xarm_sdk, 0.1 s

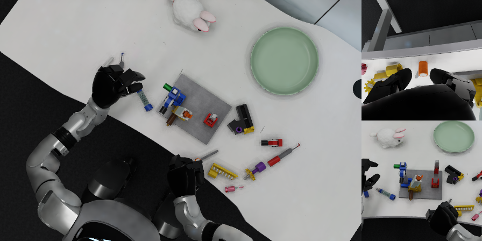R 236 -74 34, 61 -21 -77, 31 95 -1, 28, tips -10 56 134, -11 92 132, -47 33 64. L 359 165 149, 72 -55 -41, 48 -3 88, 29, tips 6 62 125, 8 99 131, 44 39 55. Camera 242 -26 1392, 6 4 -100, 50 -87 0
right.set_servo_cartesian([236.0, -73.7, 34.0, -179.3, 39.9, 162.3])
right.set_gripper_position(249)
right.move_thumb(-10.3, 55.9, 134.4)
right.move_index(-11.1, 92.5, 131.8)
right.move_middle(-46.7, 32.7, 64.2)
left.set_servo_cartesian([358.9, 165.0, 149.4, 115.3, 14.2, 59.1])
left.set_gripper_position(258)
left.move_thumb(5.9, 62.0, 124.8)
left.move_index(7.8, 99.0, 131.3)
left.move_middle(44.0, 38.6, 54.9)

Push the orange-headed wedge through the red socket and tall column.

right.set_servo_cartesian([235.1, -72.4, 34.3, -179.4, 40.0, 162.4])
right.set_gripper_position(314)
right.move_thumb(-10.3, 56.4, 134.3)
right.move_index(-10.9, 91.9, 131.6)
left.set_servo_cartesian([358.9, 164.9, 149.4, 115.4, 14.2, 59.1])
left.set_gripper_position(298)
left.move_thumb(5.9, 62.2, 124.8)
left.move_index(7.7, 98.6, 131.2)
